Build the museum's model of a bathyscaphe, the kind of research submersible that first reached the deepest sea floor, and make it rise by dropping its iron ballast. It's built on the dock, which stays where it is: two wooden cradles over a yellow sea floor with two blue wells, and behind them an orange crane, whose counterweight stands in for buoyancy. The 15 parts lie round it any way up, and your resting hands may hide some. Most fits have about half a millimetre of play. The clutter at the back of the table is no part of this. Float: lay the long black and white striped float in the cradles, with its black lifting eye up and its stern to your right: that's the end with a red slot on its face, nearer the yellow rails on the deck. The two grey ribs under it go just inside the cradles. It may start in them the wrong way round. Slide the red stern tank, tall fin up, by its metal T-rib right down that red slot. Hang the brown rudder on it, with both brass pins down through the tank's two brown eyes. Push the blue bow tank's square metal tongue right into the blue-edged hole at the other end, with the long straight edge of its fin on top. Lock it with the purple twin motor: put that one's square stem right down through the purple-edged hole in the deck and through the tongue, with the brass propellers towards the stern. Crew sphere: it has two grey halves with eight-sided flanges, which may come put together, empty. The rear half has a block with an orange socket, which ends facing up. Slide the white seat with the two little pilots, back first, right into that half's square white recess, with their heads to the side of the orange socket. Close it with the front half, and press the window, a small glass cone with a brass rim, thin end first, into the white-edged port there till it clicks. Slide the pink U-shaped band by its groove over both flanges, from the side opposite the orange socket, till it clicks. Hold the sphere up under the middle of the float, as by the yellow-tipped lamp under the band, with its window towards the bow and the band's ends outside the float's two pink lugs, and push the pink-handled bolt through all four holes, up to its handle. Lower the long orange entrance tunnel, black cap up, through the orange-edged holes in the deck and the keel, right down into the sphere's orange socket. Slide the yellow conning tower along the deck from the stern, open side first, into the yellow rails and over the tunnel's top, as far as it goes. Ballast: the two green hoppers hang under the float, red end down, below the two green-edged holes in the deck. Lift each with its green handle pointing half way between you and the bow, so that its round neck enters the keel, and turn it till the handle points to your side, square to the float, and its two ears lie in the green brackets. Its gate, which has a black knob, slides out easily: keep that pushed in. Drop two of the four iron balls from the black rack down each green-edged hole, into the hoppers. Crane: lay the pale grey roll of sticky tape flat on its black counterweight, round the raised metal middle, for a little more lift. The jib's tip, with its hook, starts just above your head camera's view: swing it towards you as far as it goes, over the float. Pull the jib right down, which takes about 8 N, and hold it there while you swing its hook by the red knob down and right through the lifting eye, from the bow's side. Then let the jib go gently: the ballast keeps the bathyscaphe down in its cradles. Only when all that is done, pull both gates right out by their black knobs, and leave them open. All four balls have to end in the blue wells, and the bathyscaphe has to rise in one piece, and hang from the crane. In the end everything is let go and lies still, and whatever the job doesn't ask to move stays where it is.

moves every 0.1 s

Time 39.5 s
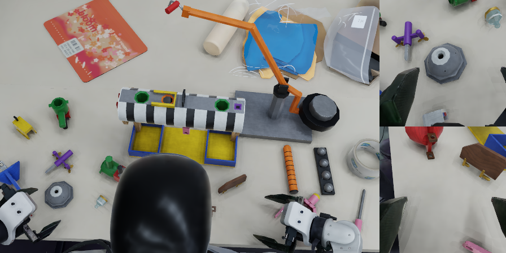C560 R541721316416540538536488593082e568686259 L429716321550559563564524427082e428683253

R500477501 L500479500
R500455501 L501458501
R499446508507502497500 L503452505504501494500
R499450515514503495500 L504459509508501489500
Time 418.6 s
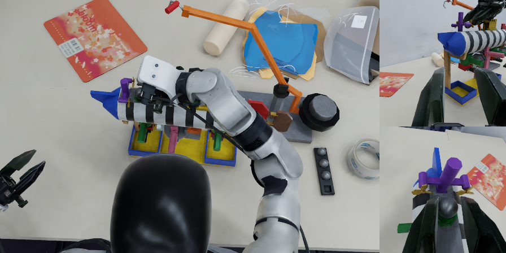C560 R478669362419549533524477594020e542663322 L434680333570480568570502428028e427689265

hold
hold
R501501500500500501514
R501501500500500500509
hold
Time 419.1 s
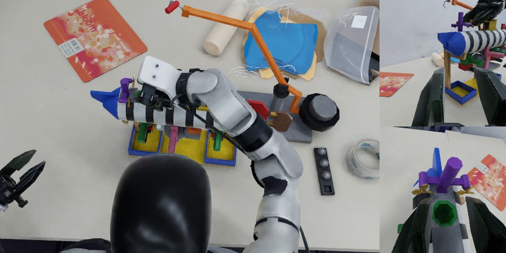C560 R477669362419548533524477594029e543664322 L434680333570480568570502428028e427689265

hold
hold
hold
hold
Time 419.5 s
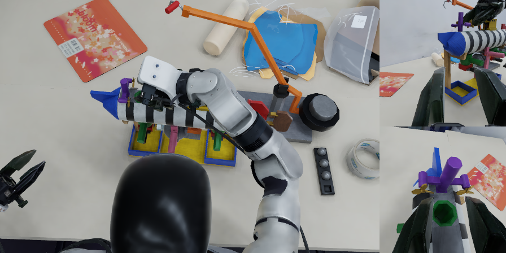C560 R478669362419549533524477594029e543663322 L434680333570480568570502428028e427689265

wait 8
R511487494502501501500
R522473488503503502500
R528473479506505504500
R529483474507507505500
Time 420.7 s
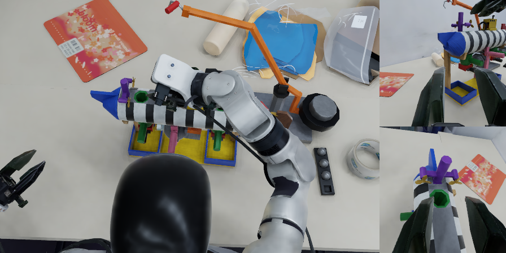C560 R486662358420546540530472591029e548663320 L434680333570480568570502428028e427689265

R530489472508508506500
R531495474507510506500
R533502476506512506500
R535507478505513505500
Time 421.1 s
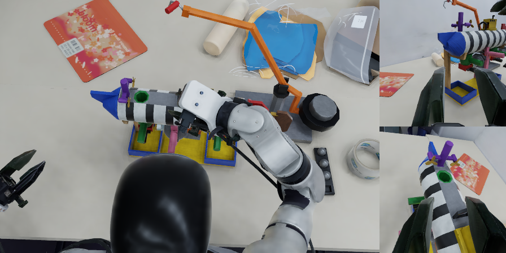C560 R497662350424537554544467584029e555671315 L434680333570480568570502428028e427689265

R534512481503513505500e524519477
R532518481500512504500
R529520481499512505500
R517512487500507503500
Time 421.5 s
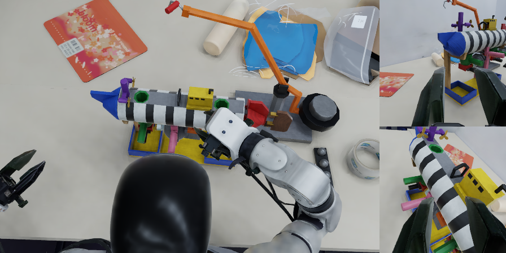C560 R508667344432532566558469575029e563679305 L434680333570480568570502428028e427689265

R518514490499508503513
R524520491498510503513e520516461
R530527489497513504507e522520445
R517513492500508503500
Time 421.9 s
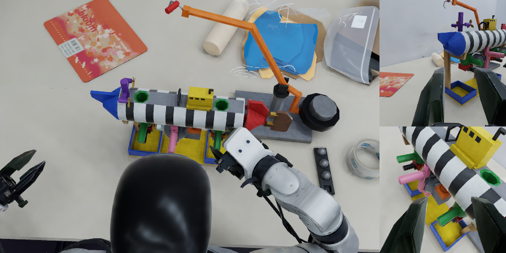C560 R517675340440533573568473568041e569683291 L434680333570480568570502428028e427689265

R517508495502508504500
R523517494500510503500
R529522492499512504500
R523514493503510506500
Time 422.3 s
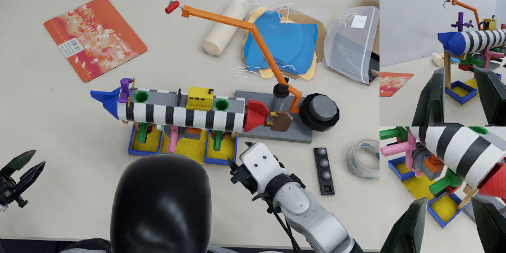C560 R527684338451535580578477558041e575678269 L434680333570480568570502428028e427689265

R525512496504511506500
R530517496502512504500
R533522496499513503500
R534525495497513503500
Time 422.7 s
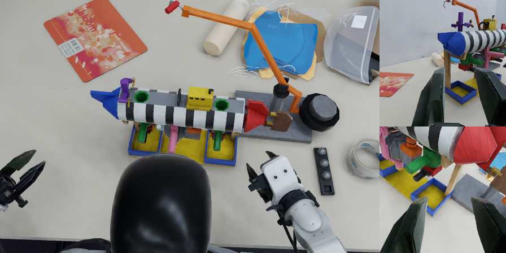C560 R537689337462531587588481544041e571680256 L434680333570480568570502428028e427689265

R534526495496512503500
R522519496497508502500e495494485
R523519497497507502500e498493489
R527521497496509503500
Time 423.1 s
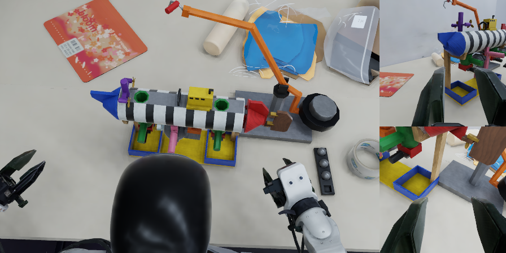C560 R547695337471531591592484535041e569680251 L434680333570480568570502428028e427689265

R535525497495512504500
R522519496495508503500
R523520497495508503500
R528523498494509504500
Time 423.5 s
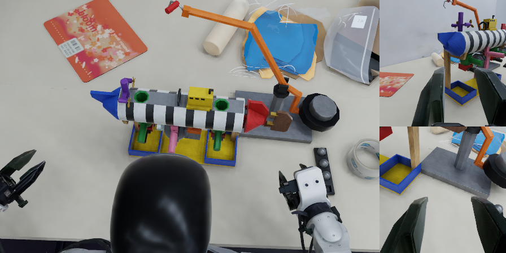C560 R556702337480534592596489525041e567681250 L434680333570480568570502428028e427689265

R535527499493511504500
R524519497495508503500
R524519499494507503500
R528521502494508503500
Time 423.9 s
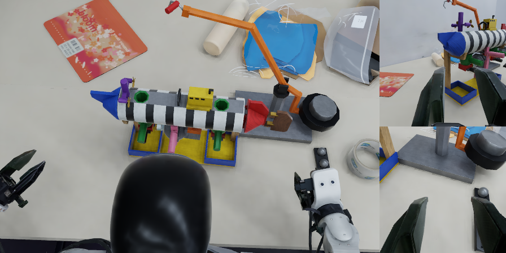C560 R566707339489538592599492515041e567683252 L434680333570480568570502428028e427689265

R532524503493509504500
R523521498493507503500
R519518498493506503500
R517516500494505502500
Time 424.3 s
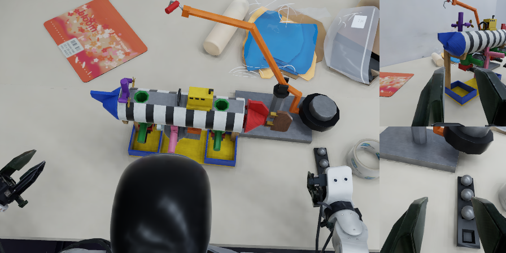C560 R574712341495542591600495508041e568685255 L434680333570480568570502428028e427689265

R516515501494505502500
R514514499494504502500
R512512498495503502500
R509510497496502502500
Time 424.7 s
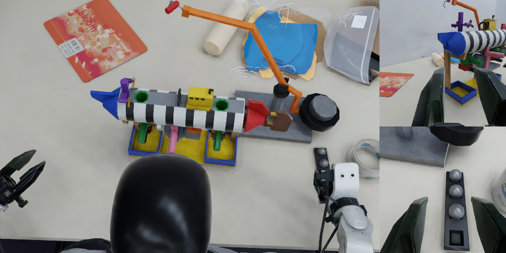C560 R579716343498546589600498503041e569685259 L434680333570480568570502428028e427689265

R508509497496502502500
R507508497496502501500
R507508497496502501500
R507508497497502501500
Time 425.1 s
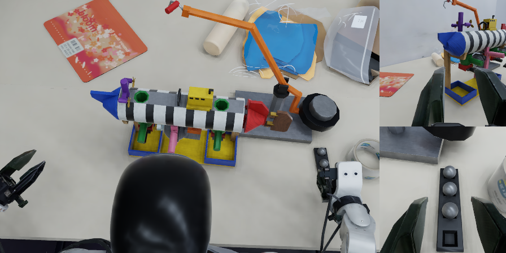C560 R581718344500548588600499501041e570686261 L434680333570480568570502428028e427689265

R505506497498502501500
R503505496
R502503495
R501503495
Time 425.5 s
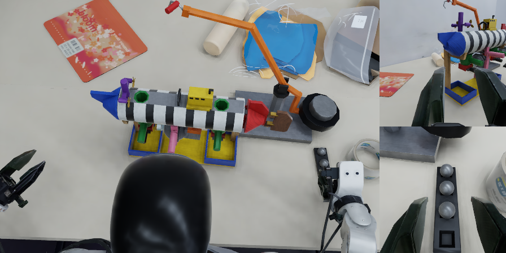C560 R582718344500548588600499500041e570686262 L434680333570480568570502428028e427689265

R501503495
R501503495
R500501497
hold
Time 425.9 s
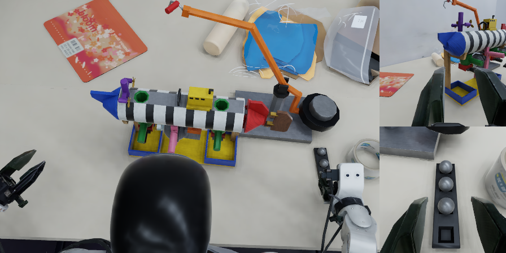C560 R582719343500549587600499500041e570686261 L434680333570480568570502428028e427689265

hold
hold
hold
R501504506
R501507512
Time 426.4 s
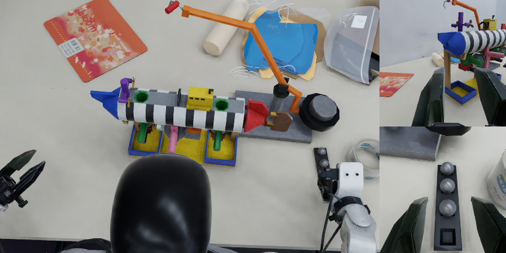C560 R582719344500549587600500500041e570686261 L434680333570480568570502428028e427689265

R501511515
R501512513
R501510508
R500509507
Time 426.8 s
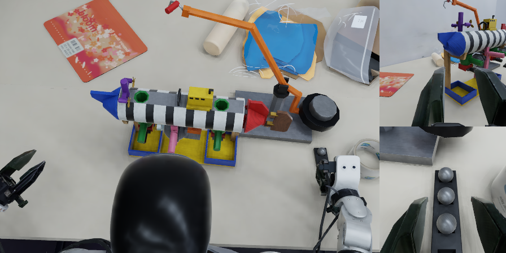C560 R582722349501549587600500499041e569688267 L434680333570480568570502428028e427689265

R500508508
R499507508
R499505504
R499505504
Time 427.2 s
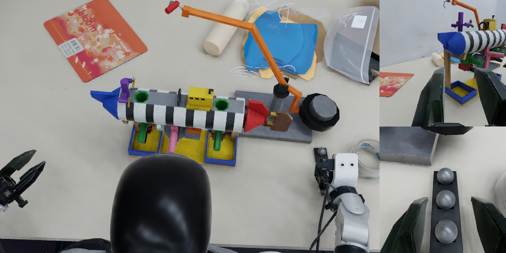C560 R583723351501549587600500499041e569688269 L434680333570480568570502428028e427689265

R499504507
R499505508
R498505507
R498504504
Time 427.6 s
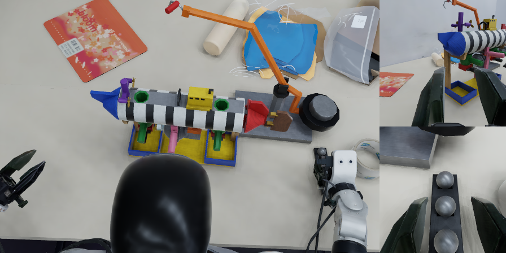C560 R583725354501549587600500499041e569689272 L434680333570480568570502428028e427689265

R498502502
R498501501
R498501501
R498501501
R498501501
